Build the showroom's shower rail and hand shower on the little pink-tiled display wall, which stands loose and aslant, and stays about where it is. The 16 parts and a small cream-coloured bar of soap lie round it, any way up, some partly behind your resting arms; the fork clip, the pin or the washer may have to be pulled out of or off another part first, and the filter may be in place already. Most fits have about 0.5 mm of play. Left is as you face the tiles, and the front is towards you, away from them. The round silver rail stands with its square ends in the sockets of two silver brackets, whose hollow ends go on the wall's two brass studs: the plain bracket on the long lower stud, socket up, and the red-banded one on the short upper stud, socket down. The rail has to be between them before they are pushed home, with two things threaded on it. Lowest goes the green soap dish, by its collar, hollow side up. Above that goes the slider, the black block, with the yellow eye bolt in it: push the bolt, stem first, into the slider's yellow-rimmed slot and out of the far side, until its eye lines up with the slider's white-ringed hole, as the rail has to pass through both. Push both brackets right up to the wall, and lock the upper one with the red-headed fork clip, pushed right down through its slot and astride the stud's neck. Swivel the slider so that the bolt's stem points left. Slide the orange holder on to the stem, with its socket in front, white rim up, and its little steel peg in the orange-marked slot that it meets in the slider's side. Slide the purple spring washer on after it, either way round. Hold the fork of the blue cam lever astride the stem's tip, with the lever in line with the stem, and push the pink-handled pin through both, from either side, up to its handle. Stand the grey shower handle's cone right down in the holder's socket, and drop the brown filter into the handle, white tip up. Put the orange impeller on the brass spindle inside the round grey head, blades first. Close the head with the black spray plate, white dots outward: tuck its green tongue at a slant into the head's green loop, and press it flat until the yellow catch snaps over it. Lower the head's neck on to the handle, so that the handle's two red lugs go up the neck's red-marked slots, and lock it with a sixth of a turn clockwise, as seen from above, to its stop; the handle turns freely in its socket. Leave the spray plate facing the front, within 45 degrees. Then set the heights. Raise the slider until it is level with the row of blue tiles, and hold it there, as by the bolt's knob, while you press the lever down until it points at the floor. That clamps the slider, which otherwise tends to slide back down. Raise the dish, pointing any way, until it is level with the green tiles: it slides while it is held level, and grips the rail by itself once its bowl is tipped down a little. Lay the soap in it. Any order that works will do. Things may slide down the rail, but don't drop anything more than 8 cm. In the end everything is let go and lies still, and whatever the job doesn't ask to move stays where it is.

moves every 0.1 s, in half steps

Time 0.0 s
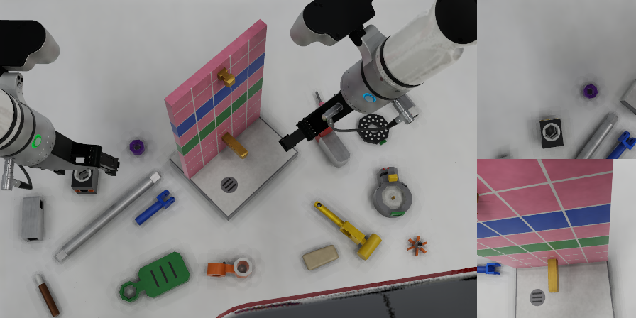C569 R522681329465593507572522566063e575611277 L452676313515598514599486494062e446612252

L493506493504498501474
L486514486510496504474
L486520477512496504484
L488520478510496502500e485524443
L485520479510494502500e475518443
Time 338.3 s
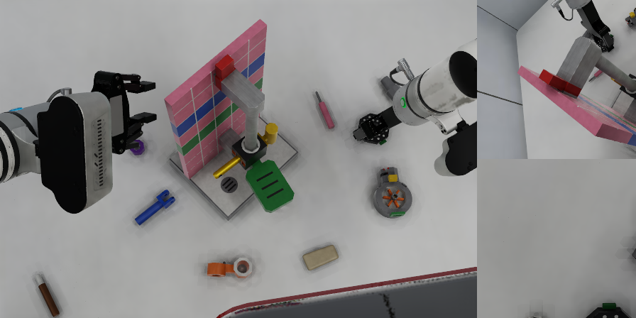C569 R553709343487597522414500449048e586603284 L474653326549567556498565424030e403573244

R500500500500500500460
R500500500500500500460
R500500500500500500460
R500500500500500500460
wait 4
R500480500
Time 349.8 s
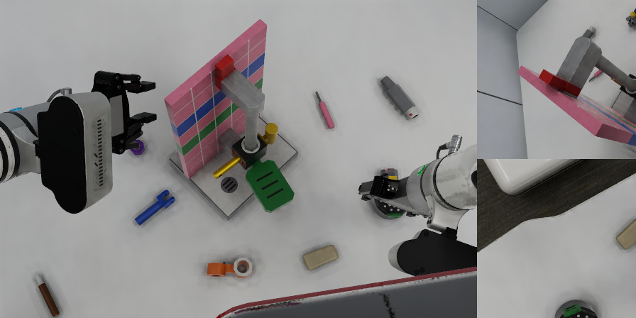C569 R551691306493598520407486534058e596618257 L474653326549567556498565424030e403573244

R478492486496520510500e502498502
R484494489495518507500
R480496488494522509500
R476496488494522509500
R478498486495522507500e493502503
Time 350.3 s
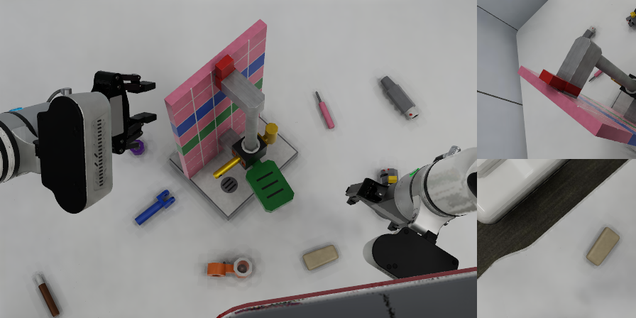C569 R545689303488598517417481553058e594619256 L474653326549567556498565424030e403573244

R476500488494522509500e497498508
R475500490494520509500
R477500490493522507500
R474502485493522507500
R474504487493520507500e496498510
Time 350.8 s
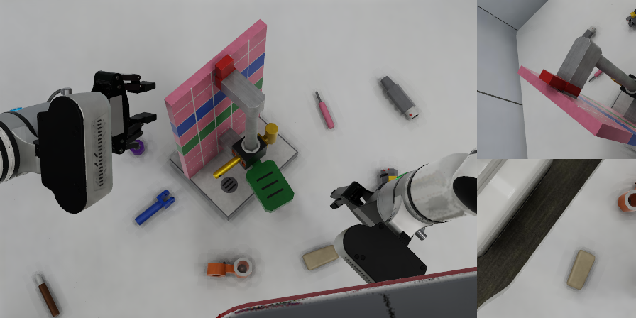C569 R538689299484598514431479569058e591620255 L474653326549567556498565424030e403573244

R483504491495514505500e511492518
R488502496495512503500
R485504493495518505500
R475504490493520507500
R483504491495514505500e502494512
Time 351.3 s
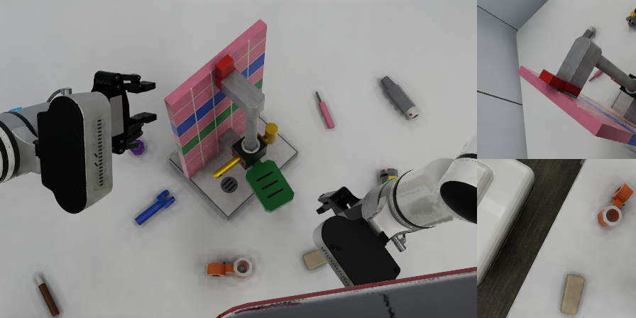C569 R533690297480597511443479580058e590620256 L474653326549567556498565424030e403573244

R483504491495514503500e507492519
R483504493493516503500
R477504492493518505500
R479502492495514505500
R481504491493514505500e504494513
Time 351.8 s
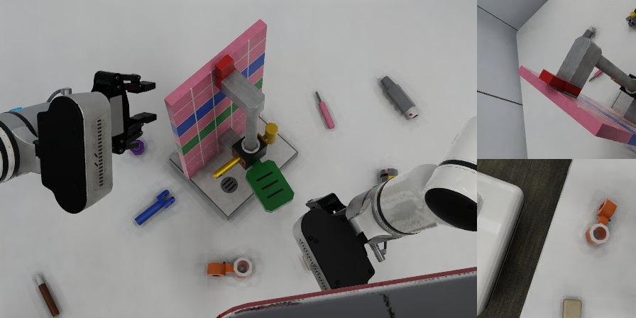C569 R527691294477597509456482588058e588620257 L474653326549567556498565424030e403573244

R479506490493520505500e505492519
R479506492493518505500
R487504496495512503500
R483502493493514503500
R479504490493518505500e500494514
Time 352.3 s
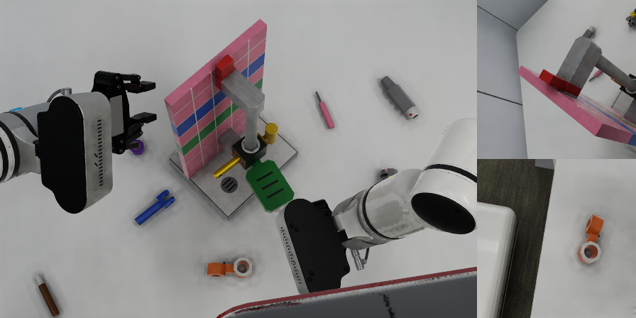C569 R522692292474596506472486595058e587620259 L474653326549567556498565424030e403573244

R478504488493516505500e505492519
R487504496495512503500
R494502501496508501500
R490502496496508501500
R488502496496512501500e505492519
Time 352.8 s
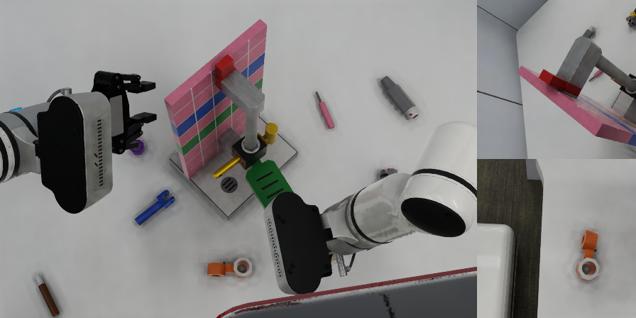C569 R518692290472596505482490598058e587619260 L474653326549567556498565424030e403573244

R487502494495512503500e508488524
R494502499498508502500
R496502499496508499500
R492502497496508501500
R492502497496508501500e505492517
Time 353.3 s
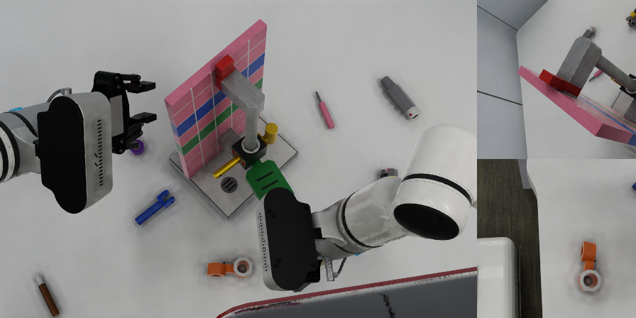C569 R515693288470595503491494599058e587618263 L474653326549567556498565424030e403573244

R494502497496508501500e509488522
R497500504498504500500
R498502502500506500500
R496502499498506502500
R494500497e506492515
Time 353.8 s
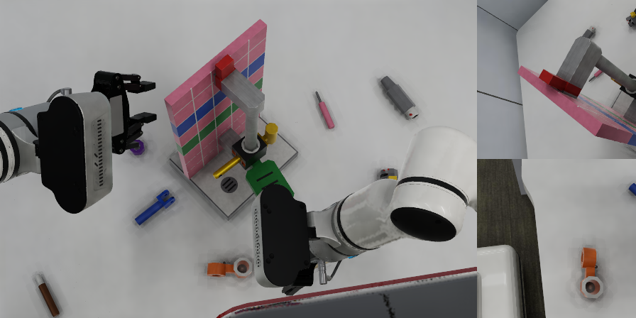C569 R513693287469595502496496600058e588617265 L474653326549567556498565424030e403573244

R496500499498506502500e507488519
R500500502
R500500502498504500500
R496500499498504500500
R496500499498506500500
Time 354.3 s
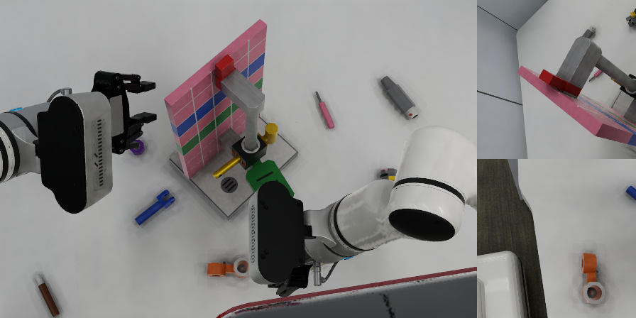C569 R512692287469595502500498600058e588616267 L474653326549567556498565424030e403573244

R496500499498506500500e504490515
R496502499498506502500e505488519
R497502504
R503502505
hold
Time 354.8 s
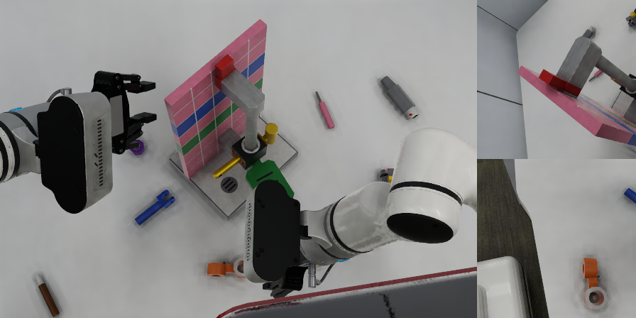C569 R511693286468595501503500600058e588615269 L474653326549567556498565424030e403573244

hold
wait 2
R494510501500502500480
R486518502500502500480
R478520500498500500487
R476520500e479494517
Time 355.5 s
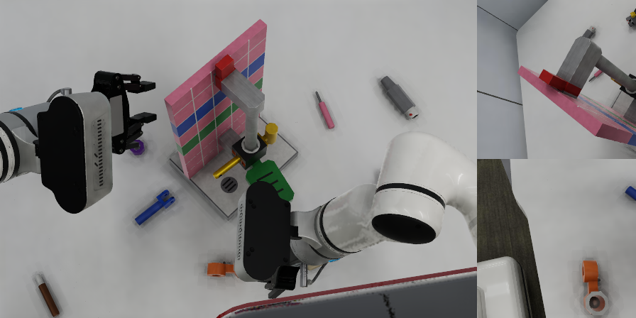C569 R508696287468595501504500600039e585615269 L474653326549567556498565424030e403573244

R476520500e483492517
R484516501
R488514502
R486516498
R486516498
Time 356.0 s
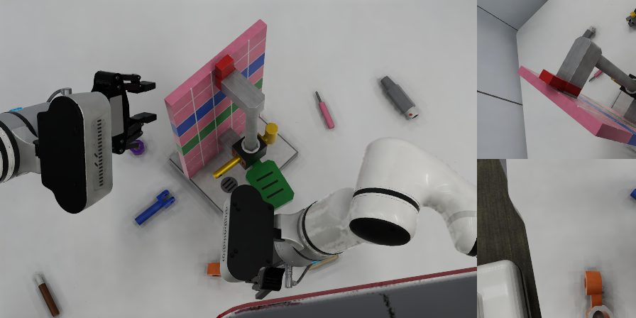C569 R505701287468595501505500600039e582614271 L474653326549567556498565424030e403573244

R488514498e491490517
R490514500e492486521
R493512505
R495510503
R494510499
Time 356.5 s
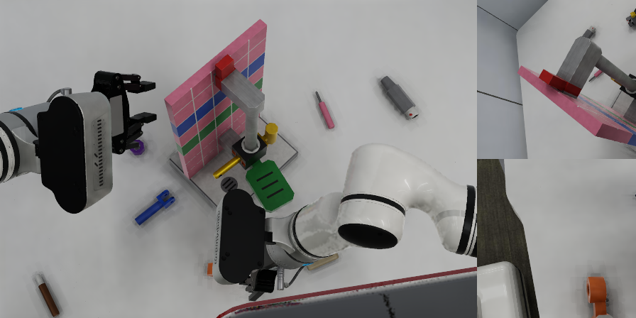C569 R503704287468595501504500600039e580613274 L474653326549567556498565424030e403573244

R494510499
R494510499e493490515
R494508497e495486519
R497506504
R499506504
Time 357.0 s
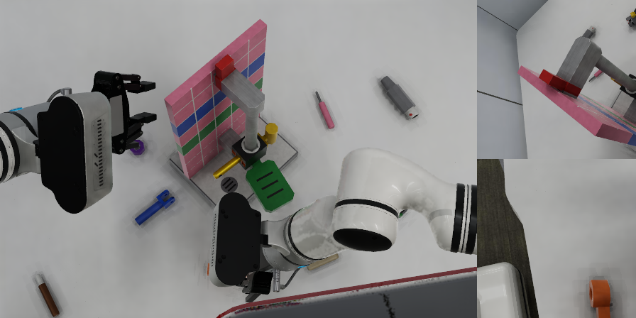C569 R502706287468595501504500600039e579612276 L474653326549567556498565424030e403573244

R498506502
R496504499
R496504497e496490513
R496506497e495488515
R499506504
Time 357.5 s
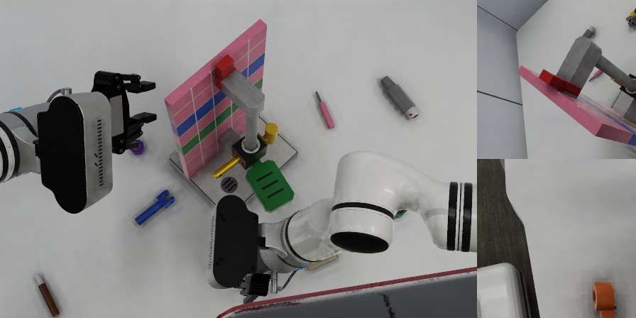C569 R501707287468595501504501600039e577611277 L474653326549567556498565424030e403573244

R499506504
R498506502
R496506499
R496506497
R496506497e494490511
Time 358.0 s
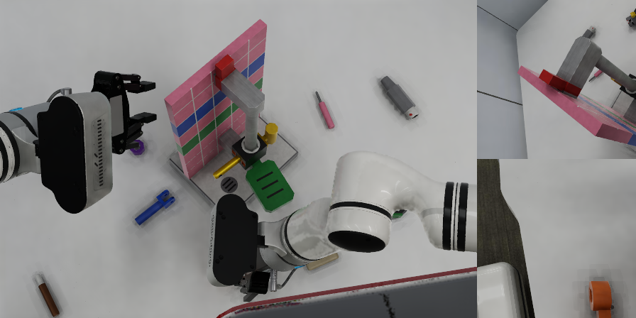C569 R501709287468595501504501600039e577611277 L474653326549567556498565424030e403573244

R496502497e494490511
R499500504
hold
hold
hold
R500500502500500500461
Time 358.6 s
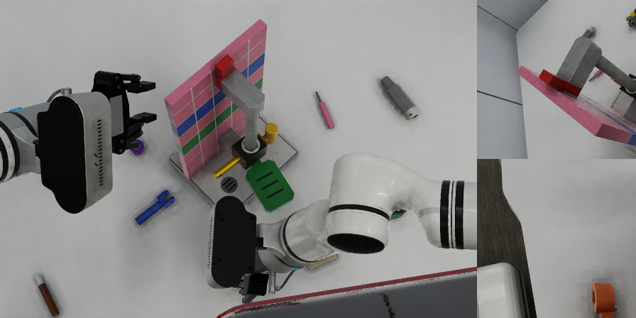C569 R501709287468595501504500600032e576610279 L474653326549567556498565424030e403573244

R500500502500500500461
R500498500500500500474
R498498500500500500475
R500500500500500500475
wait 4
R500488500
